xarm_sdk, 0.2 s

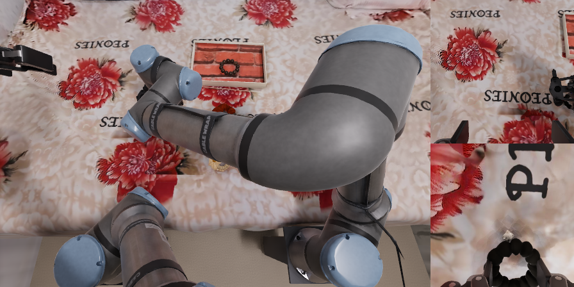R 462 125 42, -5 -19 -98, 100 2 -6, 49. L 370 374 419, 47 2 -88, 2 -100 -1, 88. Camera 60 1 763, 39 0 -92, -1 -100 0
right.set_servo_cartesian([461.5, 124.9, 42.5, -176.6, 10.6, 91.6])
right.set_gripper_position(471)
left.set_servo_cartesian([370.3, 373.6, 418.9, -179.4, -27.8, 0.9])
left.set_gripper_position(850)

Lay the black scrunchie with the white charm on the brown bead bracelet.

right.set_servo_cartesian([480.6, 112.8, 83.4, -176.6, 10.7, 91.5])
right.set_gripper_position(87)
